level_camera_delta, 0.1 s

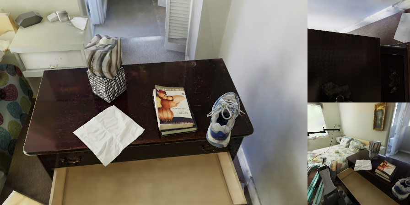R 258 1110 349, 34 46 82, 5 86 -51, 4. Camera 860, 0 74 67, 100 0 0

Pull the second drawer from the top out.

R502505485498502500496
